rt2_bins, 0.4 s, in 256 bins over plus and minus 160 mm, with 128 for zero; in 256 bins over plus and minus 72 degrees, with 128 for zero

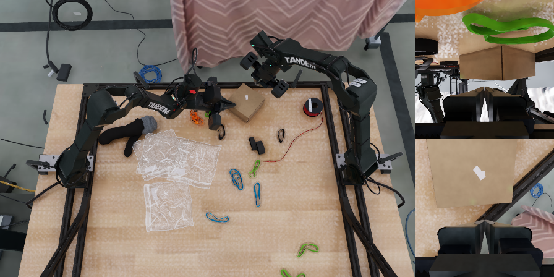R 353 -164 55, 16 19 -97, 63 73 25, 0. L 257 -65 63, 7 -95 -32, 100 7 3, 0. Camera -276 23 1043, 38 0 -92, -1 -100 0

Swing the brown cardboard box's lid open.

0 128 129 127 129 127 128 255 128 126 126 128 128 128 255
